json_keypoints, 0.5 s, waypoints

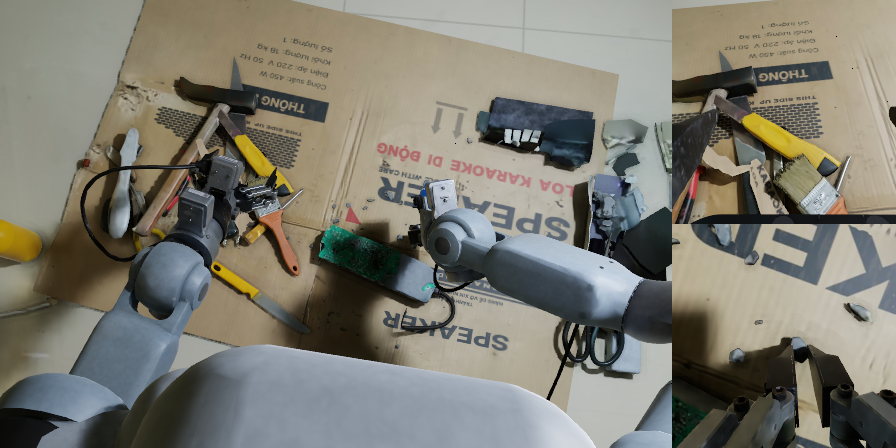R 379 -115 22, 24 8 -97, 31 -95 0, 11. L 415 212 201, 79 -12 -60, -16 -99 -2, 101. Camera 106 16 1176, 22 3 -97, 15 -99 0
{"right": {"points": [349.6, -124.3, 137.8, 374.2, -100.6, 21.7, 383.8, -129.9, 21.8]}, "left": {"points": [320.0, 226.7, 272.6, 405.4, 152.5, 199.9, 425.2, 272.3, 202.3]}}

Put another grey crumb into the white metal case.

{"right": {"points": [367.8, -217.7, 198.6, 394.3, -198.4, 82.8, 400.4, -217.4, 82.7]}}
